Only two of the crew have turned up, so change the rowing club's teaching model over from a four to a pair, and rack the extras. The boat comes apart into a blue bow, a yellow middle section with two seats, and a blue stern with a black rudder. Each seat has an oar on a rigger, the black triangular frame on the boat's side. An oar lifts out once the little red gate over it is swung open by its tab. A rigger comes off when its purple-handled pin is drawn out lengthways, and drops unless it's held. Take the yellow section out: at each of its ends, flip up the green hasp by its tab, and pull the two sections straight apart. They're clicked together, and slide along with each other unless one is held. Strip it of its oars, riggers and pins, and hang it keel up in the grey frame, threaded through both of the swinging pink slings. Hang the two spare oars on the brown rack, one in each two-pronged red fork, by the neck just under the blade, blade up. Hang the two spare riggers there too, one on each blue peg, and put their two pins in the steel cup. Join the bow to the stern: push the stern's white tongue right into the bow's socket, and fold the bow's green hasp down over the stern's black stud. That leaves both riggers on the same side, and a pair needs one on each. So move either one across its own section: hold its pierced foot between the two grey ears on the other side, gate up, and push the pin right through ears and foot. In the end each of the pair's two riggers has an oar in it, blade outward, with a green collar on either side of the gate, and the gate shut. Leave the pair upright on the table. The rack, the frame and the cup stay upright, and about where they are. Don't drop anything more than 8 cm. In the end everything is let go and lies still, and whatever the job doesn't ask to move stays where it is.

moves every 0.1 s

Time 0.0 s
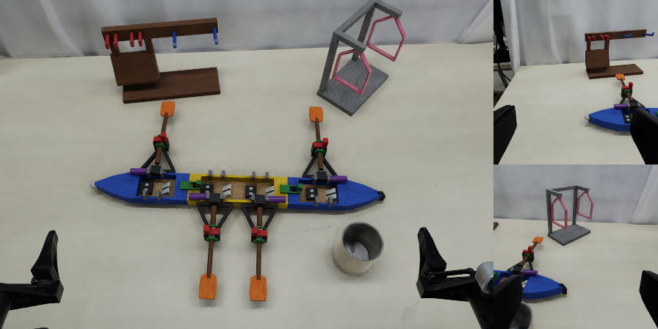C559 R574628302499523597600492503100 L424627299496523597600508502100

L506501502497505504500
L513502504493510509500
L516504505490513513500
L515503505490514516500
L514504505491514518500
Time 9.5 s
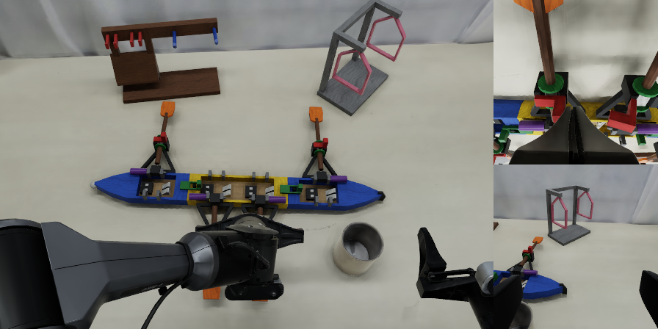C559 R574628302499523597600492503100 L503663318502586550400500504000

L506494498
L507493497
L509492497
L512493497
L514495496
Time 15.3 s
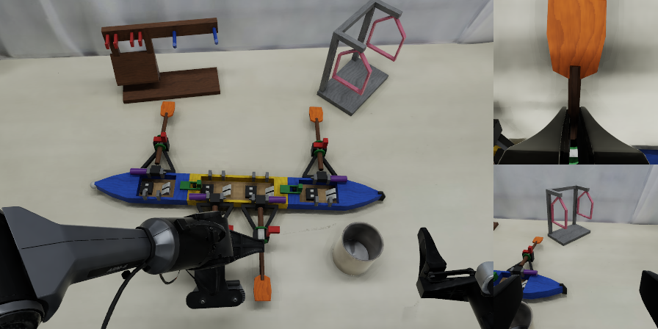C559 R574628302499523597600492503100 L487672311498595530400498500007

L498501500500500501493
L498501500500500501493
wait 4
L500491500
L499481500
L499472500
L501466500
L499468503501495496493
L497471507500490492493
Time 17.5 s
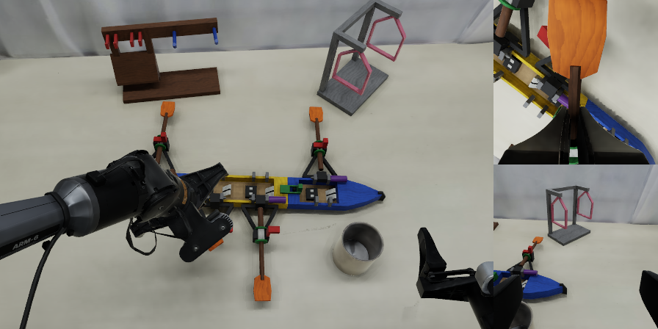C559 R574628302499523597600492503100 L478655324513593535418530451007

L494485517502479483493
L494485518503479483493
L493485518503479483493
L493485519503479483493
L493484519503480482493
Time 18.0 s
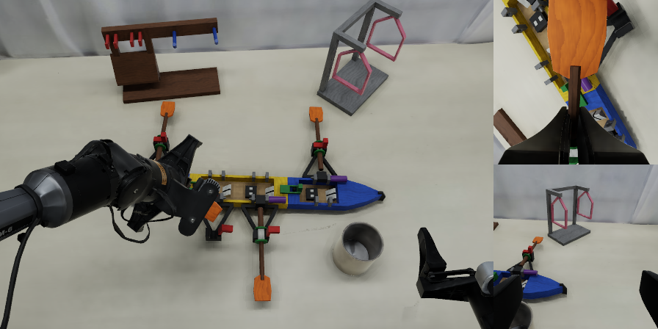C559 R574628302499523597600492503100 L474651331521588542446546430007

L493484520503480482493
L492484520503479482493
L492484521504479483493
L492484521504479483493
L491484521504479483493
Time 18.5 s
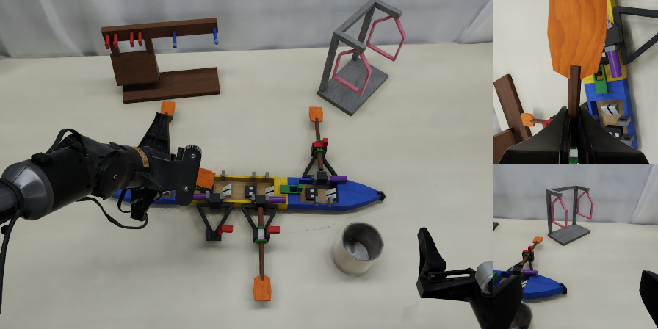C559 R574628302499523597600492503100 L470649338525583550474556421007

L491484522504479482493
L490484522504479482493
L490484523504479482493
L489485524504479482493
L489487524505479482493
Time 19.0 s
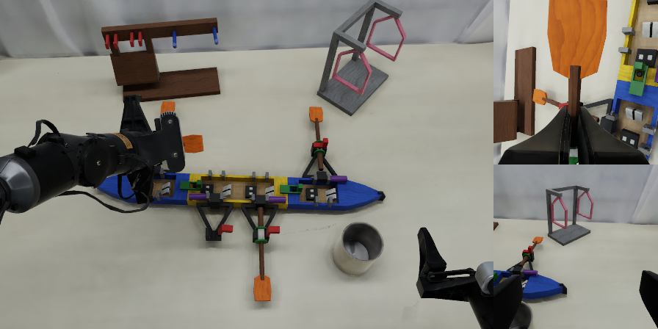C559 R574628302499523597600492503100 L465645348526575561513560421007

L489487525505480482493
L488488526505480482493
L487489526505480483493
L487488527505480483493
L486486529506480482493
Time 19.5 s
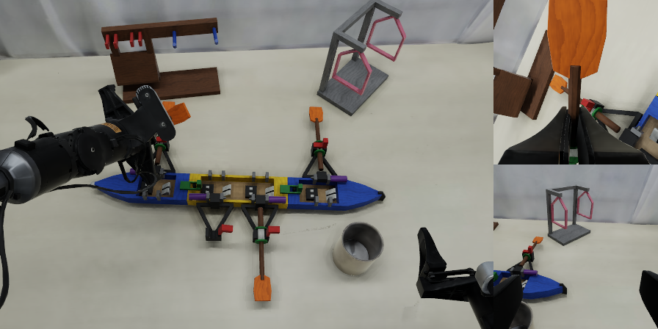C559 R574628302499523597600492503100 L460644356522568570546556432007

L486486529507480481493
L486487530508481481493
L486488530508482482493
L487488530508482482493
L486488530508481482493
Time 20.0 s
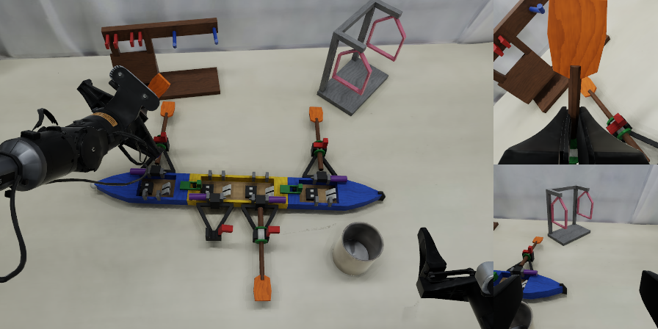C559 R574628302499523597600492503100 L454644367516559579573547451007

L485489530508480482493
L484490531508480482493
L484491531509480482493
L484493531509480482493
L484494530510480482493
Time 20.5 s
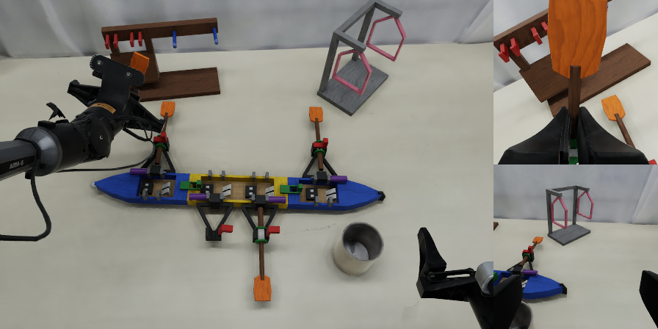C559 R574628302499523597600492503100 L448645378505551586592531476007

L483495530510480482493
L483495530510480482493
L482497530511480483493
L483498529511481483493
L487495521509486488493
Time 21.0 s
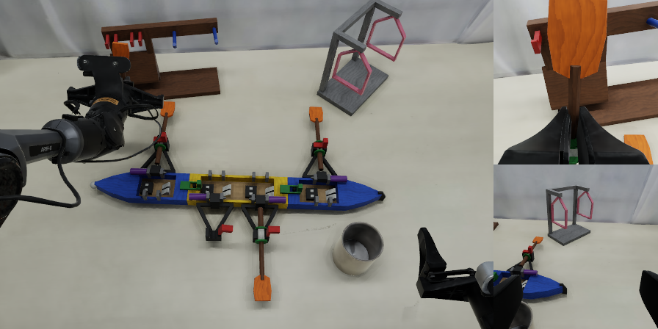C559 R574628302499523597600492503100 L442650388493543590599512502007

L490493519508490491493
L491491519508492493493
L492491519508492493493
L493491516507493494493
L494490514505494495493
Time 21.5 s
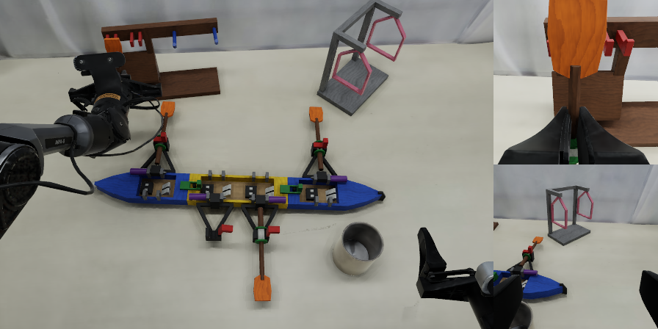C559 R574628302499523597600492503100 L439652394487540591599504512007

L495488513505496497493
L495488512504497498493
L496489512504498498493
L497490512503499498493
L498491509
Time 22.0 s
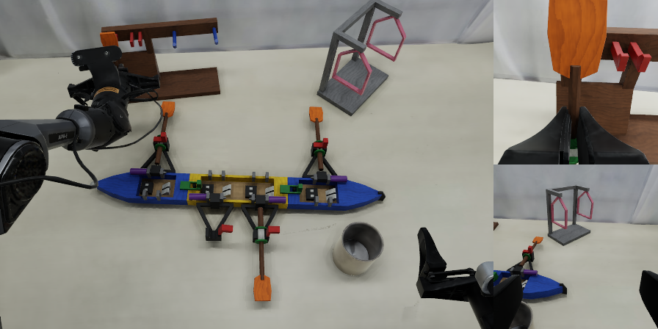C559 R574628302499523597600492503100 L437651398485538591599501516007

L499491506
L501490504
L501490503
L501490503
L501490503
L501490503
L501490503
L501490503
L501491502
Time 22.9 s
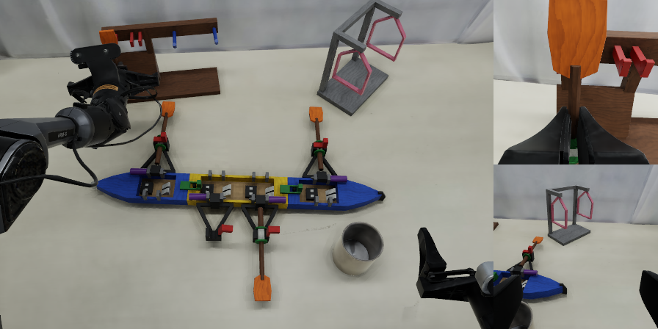C559 R574628302499523597600492503100 L437651399485538591599501516007

L501493501
L501494501
L501493501
L501493501
L501493501
L501493501
L501493501
L501494501
L501495501
L501496500
L500497500
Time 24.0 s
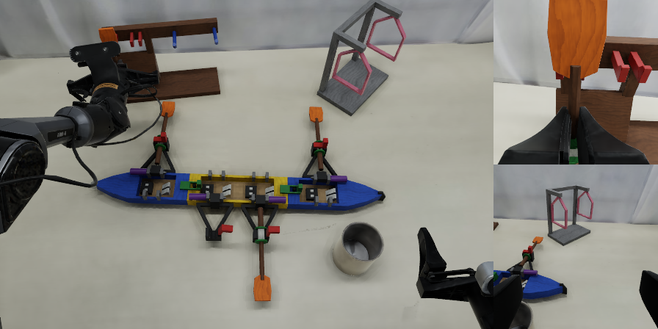C559 R574628302499523597600492503100 L437650400485537592599500516007

L500498500
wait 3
L499498502
L497497505
L496497507501499500493
L494499507
L495502504
L496506502
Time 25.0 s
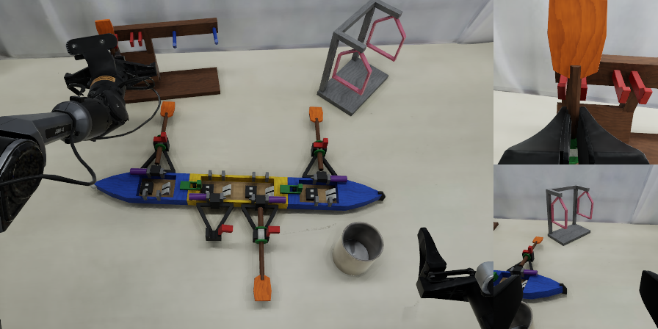C559 R574628302499523597600492503100 L436647402485535593599499516007

L498507500
L499508500
L499507500
L499507500
L499507500
L499507500
L499506500
L499506500
L499506500
L499506500
L499506500
L499506500
L499504500
L499502500
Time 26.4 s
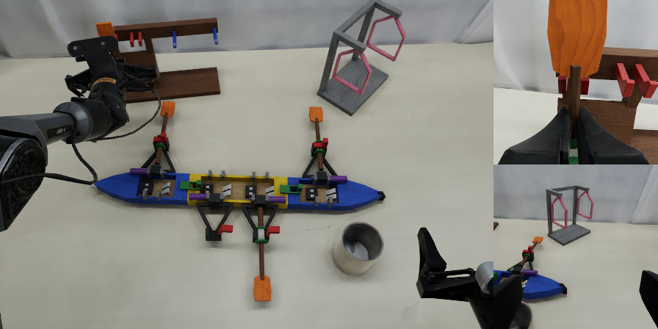C559 R574628302499523597600492503100 L436648402485536592599500516007

hold
hold
L499501502
L498501505
L498501508
L498500509499501501493
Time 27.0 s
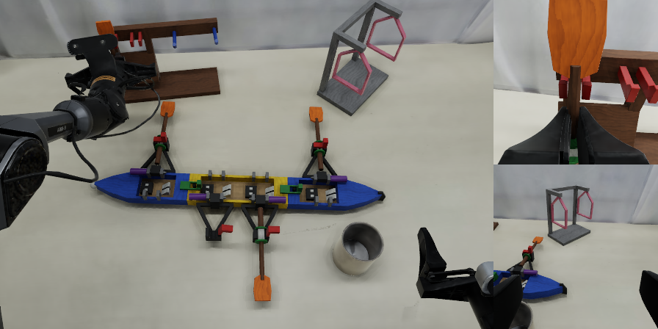C559 R574628302499523597600492503100 L436649404485536592599500516007

L498501510
L498501509
L499501507
L500503505
L500505504
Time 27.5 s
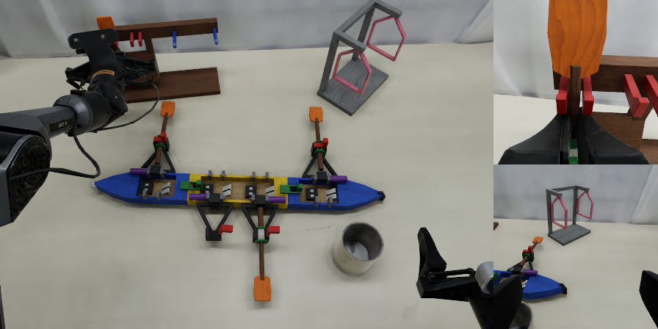C559 R574628302499523597600492503100 L435649407485536592599501516007

L500507502
L500508501
L500505500
hold
hold
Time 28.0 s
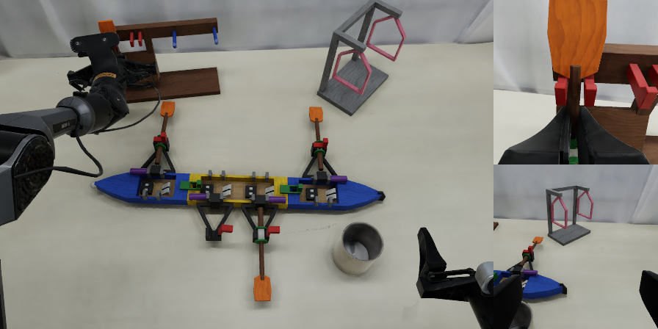C559 R574628302499523597600492503100 L435652407485538591599501516008

hold
L500499500502500500517
L499499500502500500517
L499500500501500500512
hold
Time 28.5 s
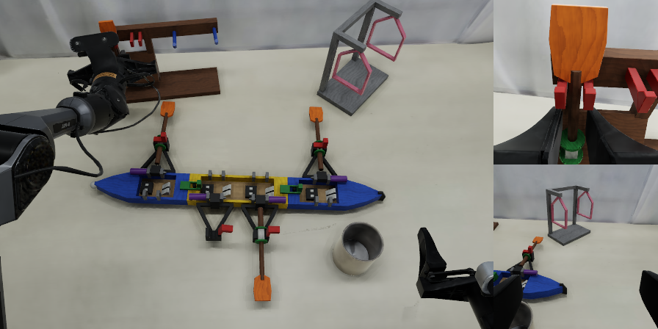C559 R574628302499523597600492503100 L435651408485536592599500516023

L500502499
hold
L502497489
L505493479
L506488470498503503500
L508481466498505505500
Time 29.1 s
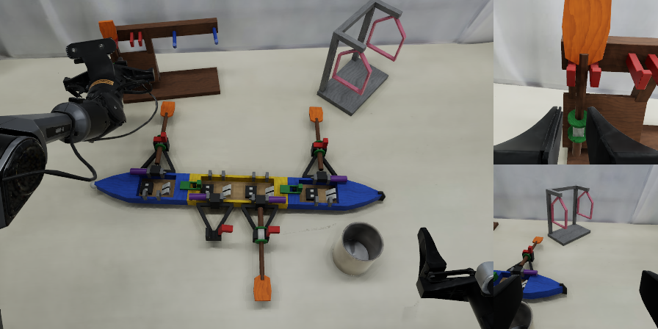C559 R574628302499523597600492503100 L435650401485538591599502516023

L509478463495510510500
L509478460493514513500
L512482459491518515500
L516487459491519516500
L518491459491519516500
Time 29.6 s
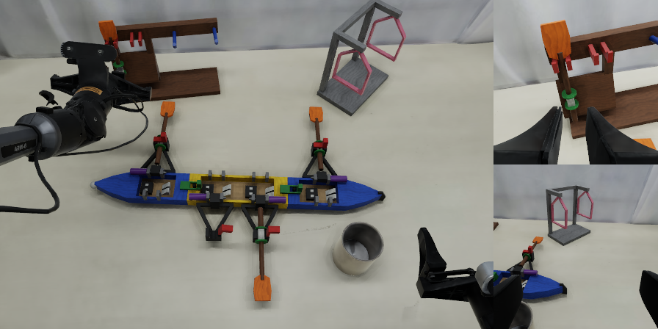C559 R574628302499523597600492503100 L439641385496544589598519495023

L519494459491519516500
L520496460491520516500
L522497460492520516500
L523499460493521516500
L523500461493521516500
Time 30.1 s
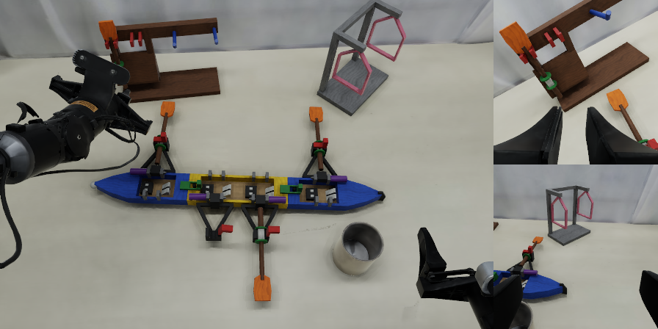C559 R574628302499523597600492503100 L446638370509554584587537467023

L523502462493521515500
L523503462494521515500
L522504463494520515500
L522504464495520515500
L522504465495520515500
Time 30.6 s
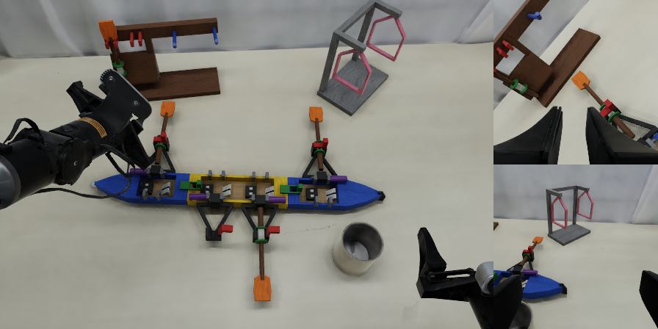C559 R574628302499523597600492503100 L454638358519561577567549444023

L521505465495520514500
L520506466496521514500
L520507466496522514500
L520508467496522513500
L521508468496522513500
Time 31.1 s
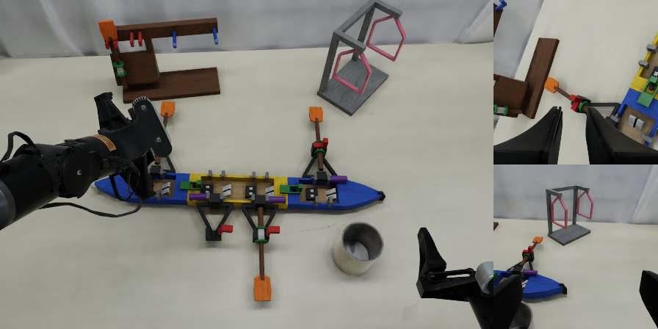C559 R574628302499523597600492503100 L463639345527569567534558426023

L522508468496521513500
L521508468496521514500
L520508469497521514500
L519508470497521514500
L519508472498521514500
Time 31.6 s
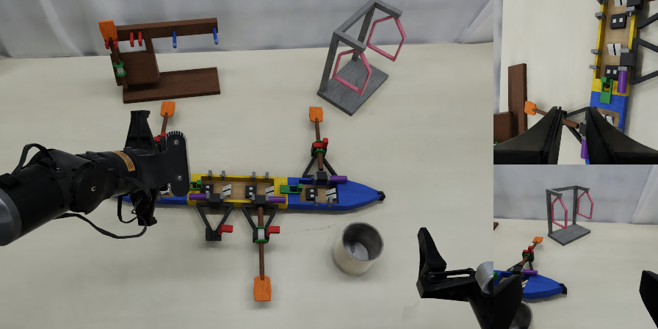C559 R574628302499523597600492503100 L471641334532577556501559419023

L519508473498522514500
L520507474499522514500
L520507475499522514500
L519508476499521514500
L518510476499522515500
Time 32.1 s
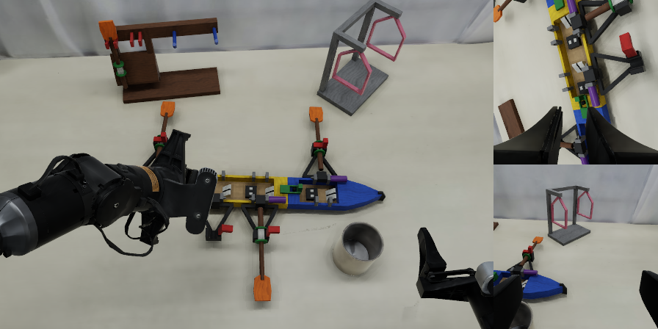C559 R574628302499523597600492503100 L479643326533582547470556423023

L518512477499522515500
L518512477499522515500
L517512478499521515500
L517513478499521516500
L517514479500521516500
